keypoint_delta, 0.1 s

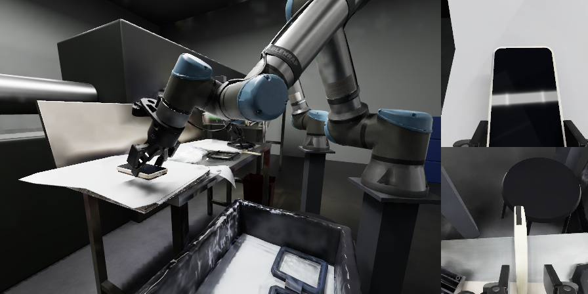R 126 175 1081, 49 82 -31, -52 0 -85, 36. L -208 160 511, -50 81 30, 51 0 86, 71. Camera 238, 0 18 98, 100 0 0

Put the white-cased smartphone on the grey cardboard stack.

R500502501503499505498500498 L496524489475500460520500528
